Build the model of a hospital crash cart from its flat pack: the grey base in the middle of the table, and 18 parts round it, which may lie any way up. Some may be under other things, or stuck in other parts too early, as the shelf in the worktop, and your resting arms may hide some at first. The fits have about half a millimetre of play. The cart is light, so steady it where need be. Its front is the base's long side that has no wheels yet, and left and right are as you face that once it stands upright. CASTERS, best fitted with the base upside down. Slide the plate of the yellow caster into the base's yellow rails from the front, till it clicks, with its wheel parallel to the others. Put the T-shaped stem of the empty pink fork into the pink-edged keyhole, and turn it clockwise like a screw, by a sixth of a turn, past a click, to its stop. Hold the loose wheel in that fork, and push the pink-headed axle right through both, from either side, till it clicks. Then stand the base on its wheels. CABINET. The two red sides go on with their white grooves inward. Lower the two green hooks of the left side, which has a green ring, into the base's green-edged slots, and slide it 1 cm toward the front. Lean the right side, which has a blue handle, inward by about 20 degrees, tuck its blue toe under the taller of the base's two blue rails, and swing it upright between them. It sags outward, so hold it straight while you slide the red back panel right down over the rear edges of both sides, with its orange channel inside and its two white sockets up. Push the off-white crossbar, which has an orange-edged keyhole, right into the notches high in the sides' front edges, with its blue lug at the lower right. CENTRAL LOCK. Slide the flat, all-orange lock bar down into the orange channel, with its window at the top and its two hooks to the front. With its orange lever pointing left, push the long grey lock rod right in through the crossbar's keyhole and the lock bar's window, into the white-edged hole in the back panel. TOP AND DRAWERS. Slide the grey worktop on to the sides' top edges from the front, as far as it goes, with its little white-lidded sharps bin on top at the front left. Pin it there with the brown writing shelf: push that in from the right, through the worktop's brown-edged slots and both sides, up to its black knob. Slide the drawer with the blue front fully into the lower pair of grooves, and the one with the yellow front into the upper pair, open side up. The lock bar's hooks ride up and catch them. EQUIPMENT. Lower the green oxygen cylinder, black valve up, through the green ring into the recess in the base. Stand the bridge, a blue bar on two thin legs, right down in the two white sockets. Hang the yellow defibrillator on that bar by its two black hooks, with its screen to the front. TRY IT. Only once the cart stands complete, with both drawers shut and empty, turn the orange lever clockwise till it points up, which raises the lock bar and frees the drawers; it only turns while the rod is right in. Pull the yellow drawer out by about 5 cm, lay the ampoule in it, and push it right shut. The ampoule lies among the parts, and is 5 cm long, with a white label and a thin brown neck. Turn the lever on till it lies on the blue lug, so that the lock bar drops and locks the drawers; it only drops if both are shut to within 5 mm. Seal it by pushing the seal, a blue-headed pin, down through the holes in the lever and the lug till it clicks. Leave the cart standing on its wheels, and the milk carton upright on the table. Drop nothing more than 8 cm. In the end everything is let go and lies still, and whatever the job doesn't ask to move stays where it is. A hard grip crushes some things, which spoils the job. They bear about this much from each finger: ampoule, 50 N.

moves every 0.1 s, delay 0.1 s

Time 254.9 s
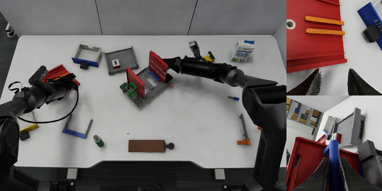C564 R517681374411524538537587532013 L424694355505583556570458557033

L496495495505477491500
L495495494505477491500
L494496494505477491500
L493496492505477492500
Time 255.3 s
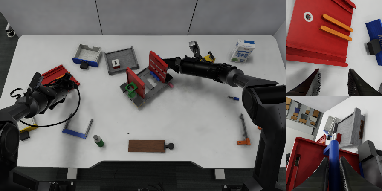C564 R517681374411524538537587532013 L423694353498580559549449571033

L492496491506476492500
L491496490506476492500
L490497489506476492500
L489497488506477492500
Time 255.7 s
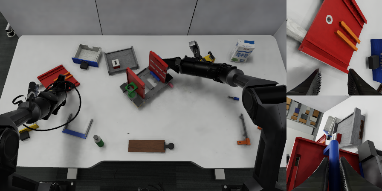C564 R517681374411524538537587532013 L420693350489578561524442578033

L489497486506477493500
L488497485506477493500
L487497484506477493500
L486498483506476494500
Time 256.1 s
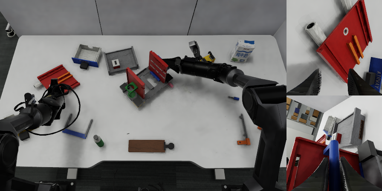C564 R517681374411524538537587532013 L417693346481576562502438578033

L486498482507476494500
L485498481507476495500
L484498481507478495500
L489498487505484497500
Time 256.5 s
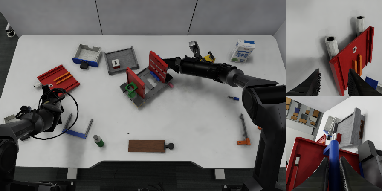C564 R517681374411524538537587532013 L412693340469574559474433570033

L491502495504490498500
L492505501503495500500
L492507503502496500500
L492509503
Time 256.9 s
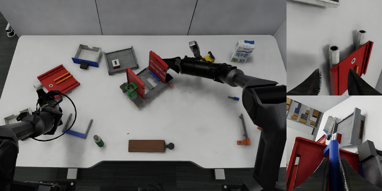C564 R517681374411524538537587532013 L409694338464573558463431563033

L493508503500498501500
L493507504
L493507504501499501500
L493505505
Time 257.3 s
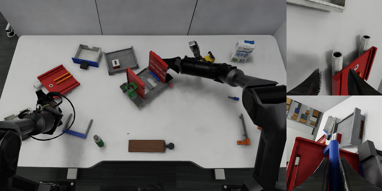C564 R517681374411524538537587532013 L407697338463573557461432562033

L496502505
L497501504
L498500503
L498499503
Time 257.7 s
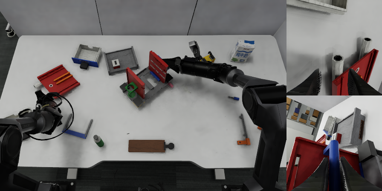C564 R517681374411524538537587532013 L406698339463573557460432561033

L498499503
L498499503
L499499503
L500499502
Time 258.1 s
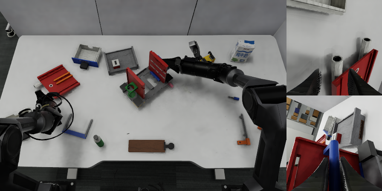C564 R517681374411524538537587532013 L406698339462573557461431562033

hold
hold
hold
L498505506500499500500
L495510510
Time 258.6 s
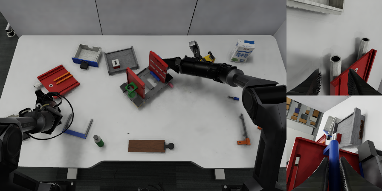C564 R517681374411524538537587532013 L406698339462572558462431561033

L495511512
L496507508
L497506507
L496506506
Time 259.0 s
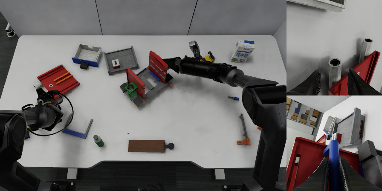C564 R517681374411524538537587532013 L404701343462572557461431561033

L496507505
L496506505
L496506505
L496506505
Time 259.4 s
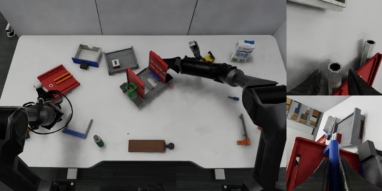C564 R517681374411524538537587532013 L403703344462572557461431561033

L497505504
L498502502
L499500501
hold
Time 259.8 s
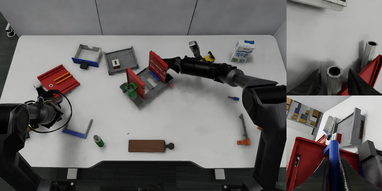C564 R517681374411524538537587532013 L402705346462572557461431561033

hold
L500500500500500500468
L500500500500500500468
L500500500500500500482
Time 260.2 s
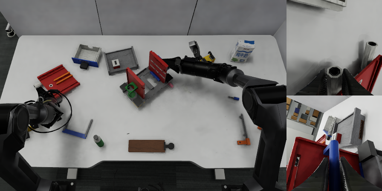C564 R517681374411524538537587532013 L402705346462572557461431561018

L500500500500500500483
L500500500500500500483
hold
L499495500
L499490500500499501490
L499484499
L500478500
L505470504501503502490
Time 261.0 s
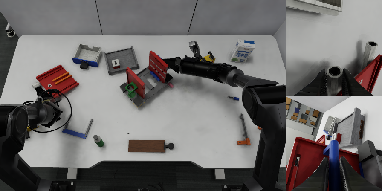C564 R517681374411524538537587532013 L401703345460573556462431562018

L510465508502507504490
L517462512502513507490
L522461515502516509490
L525461516503519511490
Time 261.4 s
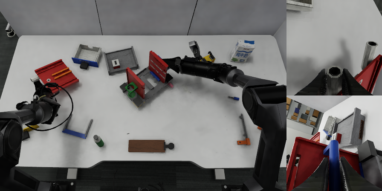C564 R517681374411524538537587532013 L404693347460570560471429564018

L526462515503520513490
L527461514503520514490
L527460514504520515490
L526458512505518516490
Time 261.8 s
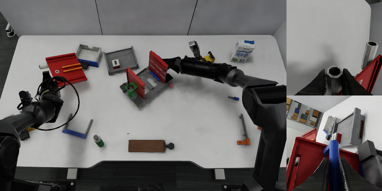C564 R517681374411524538537587532013 L411684351465565568493426567018

L526457510505518516490
L527457509505518516490
L527457509505518516490
L528458509505517517490
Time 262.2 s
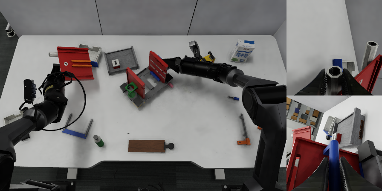C564 R517681374411524538537587532013 L420672355471556578523425562018

L529458508506517517490
L530459508506516517490
L531459508505516517490
L532459508505516518490
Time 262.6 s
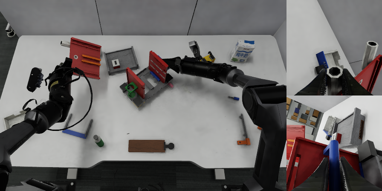C564 R517681374411524538537587532013 L429661358477548585549430552018

L533460508505516518490
L535461508505516518490
L536462508505515518490
L538463508505515518490
